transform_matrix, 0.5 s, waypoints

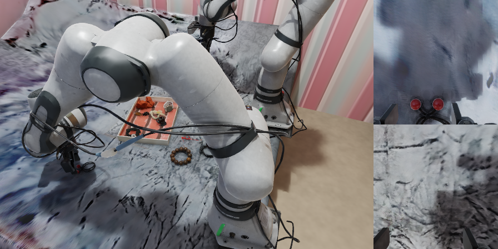R 370 -448 214, 1 0 -100, 11 -99 0, 89. L 626 340 32, 0 0 -100, 57 -82 0, 68. Camera -21 701 767, 30 -69 -66, -91 -40 0
right matrix: 0.994 0.106 0.005 0.370 0.106 -0.994 0.002 -0.448 0.005 -0.002 -1.000 0.214; gripper: 0.089
left matrix: 0.819 0.574 -0.001 0.626 0.574 -0.819 0.002 0.340 0.000 -0.002 -1.000 0.032; gripper: 0.068

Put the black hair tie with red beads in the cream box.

right matrix: 0.995 0.104 0.002 0.370 0.104 -0.995 0.001 -0.448 0.002 -0.001 -1.000 0.214
left matrix: 0.815 0.579 -0.003 0.624 0.579 -0.815 0.000 0.338 -0.003 -0.002 -1.000 0.010
